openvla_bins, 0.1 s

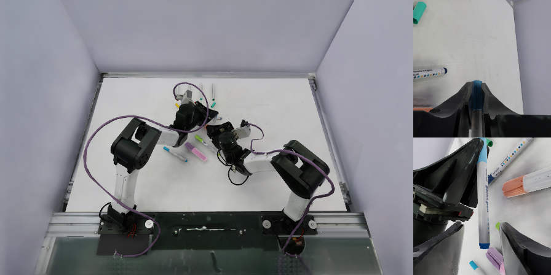R 27 -29 1013, -22 -64 74, 48 59 65, 39. L 32 -110 1063, 59 -53 61, 51 -34 -79, 11. Camera 954, 1 -50 -87

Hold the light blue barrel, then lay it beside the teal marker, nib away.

128 128 128 128 128 128 0 128 128 128 128 128 128 0
